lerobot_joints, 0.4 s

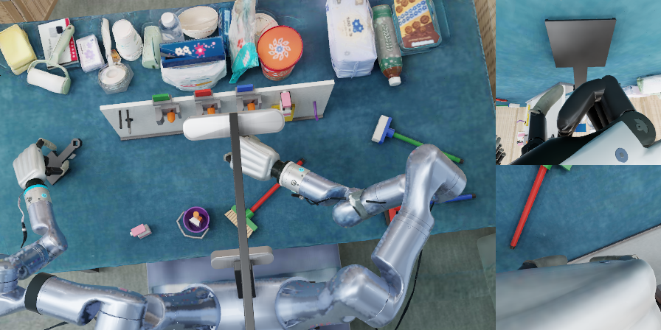R joints 58 -70 10 -120 -62 47 -74, 350 -28 172, 23 11 -97, 30 94 18, 26, tips -9 93 118, -23 122 145, -32 79 99, -43 85 79, -59 88 69. L joints -22 -73 -14 -81 41 49 0, 417 449 58, 47 -63 -62, 81 59 2, 42, tips 15 90 125, 34 130 144, 27 81 76, 46 85 70, 60 86 57. Camera -5 -4 1591, 23 -2 -97, -8 -100 0
{"right_j1.pos": 57.7, "right_j2.pos": -69.9, "right_j3.pos": 9.6, "right_j4.pos": -119.5, "right_j5.pos": -61.6, "right_j6.pos": 46.6, "right_j7.pos": -73.8, "right_grip.pos": 25, "right_thumb_x.pos": -8.6, "right_thumb_y.pos": 92.9, "right_thumb_z.pos": 117.7, "right_index_x.pos": -22.7, "right_index_y.pos": 121.7, "right_index_z.pos": 144.6, "right_middle_x.pos": -31.8, "right_middle_y.pos": 79.5, "right_middle_z.pos": 99.3, "right_ring_x.pos": -43.1, "right_ring_y.pos": 85.1, "right_ring_z.pos": 78.7, "right_little_x.pos": -59.4, "right_little_y.pos": 87.8, "right_little_z.pos": 68.6, "left_j1.pos": -21.9, "left_j2.pos": -73.2, "left_j3.pos": -14.3, "left_j4.pos": -80.7, "left_j5.pos": 41.5, "left_j6.pos": 49.2, "left_j7.pos": -0.4, "left_grip.pos": 40, "left_thumb_x.pos": 15.1, "left_thumb_y.pos": 89.5, "left_thumb_z.pos": 124.9, "left_index_x.pos": 33.6, "left_index_y.pos": 130.5, "left_index_z.pos": 144.5, "left_middle_x.pos": 27.2, "left_middle_y.pos": 80.9, "left_middle_z.pos": 75.6, "left_ring_x.pos": 45.6, "left_ring_y.pos": 85.1, "left_ring_z.pos": 69.8, "left_little_x.pos": 60.4, "left_little_y.pos": 85.6, "left_little_z.pos": 57.4}

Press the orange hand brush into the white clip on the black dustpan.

{"right_j1.pos": 64.0, "right_j2.pos": -83.0, "right_j3.pos": 15.5, "right_j4.pos": -113.2, "right_j5.pos": -39.3, "right_j6.pos": 38.3, "right_j7.pos": -57.4, "right_grip.pos": 32, "right_thumb_x.pos": -8.5, "right_thumb_y.pos": 93.0, "right_thumb_z.pos": 117.6, "right_index_x.pos": -22.7, "right_index_y.pos": 121.3, "right_index_z.pos": 144.5, "right_middle_x.pos": -31.8, "right_middle_y.pos": 79.5, "right_middle_z.pos": 99.3, "right_ring_x.pos": -43.1, "right_ring_y.pos": 85.1, "right_ring_z.pos": 78.7, "right_little_x.pos": -59.4, "right_little_y.pos": 87.8, "right_little_z.pos": 68.6, "left_j1.pos": -22.8, "left_j2.pos": -73.5, "left_j3.pos": -14.6, "left_j4.pos": -79.7, "left_j5.pos": 40.3, "left_j6.pos": 47.8, "left_j7.pos": -0.5, "left_grip.pos": 37, "left_thumb_x.pos": 15.1, "left_thumb_y.pos": 89.5, "left_thumb_z.pos": 124.9, "left_index_x.pos": 33.6, "left_index_y.pos": 130.5, "left_index_z.pos": 144.5, "left_middle_x.pos": 27.2, "left_middle_y.pos": 80.9, "left_middle_z.pos": 75.6, "left_ring_x.pos": 45.6, "left_ring_y.pos": 85.1, "left_ring_z.pos": 69.8, "left_little_x.pos": 60.3, "left_little_y.pos": 85.6, "left_little_z.pos": 57.4}
